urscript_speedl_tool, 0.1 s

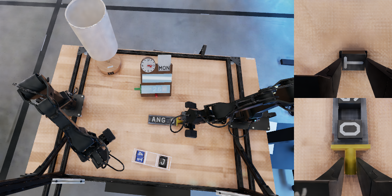R 189 889 184, -50 86 4, 8 0 100, 14. L -234 882 59, 0 100 -1, -79 -1 -62, 31. Camera 905, 0 94 34, 100 0 0

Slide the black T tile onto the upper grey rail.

speedl(in_tool([0.000, 0.000, 0.000, 0.00, 0.00, 0.00]), a=5) # right
rq_move(255) # right
speedl(in_tool([-0.003, -0.001, -0.052, 0.00, -0.02, 0.01]), a=5) # left
rq_move(255) # left
